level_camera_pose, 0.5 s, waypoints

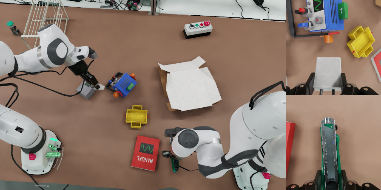R 168 1072 171, 1 100 0, 100 -1 5, 35. L -235 932 494, 41 87 -26, 66 -48 -58, 45. Camera 1110, 1 90 43, 100 -1 0
R542768293501600500600499505035 L441733374541587474566452442045

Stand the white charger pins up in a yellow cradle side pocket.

R543773293500600501600500502000 L453732365530587461579454459005
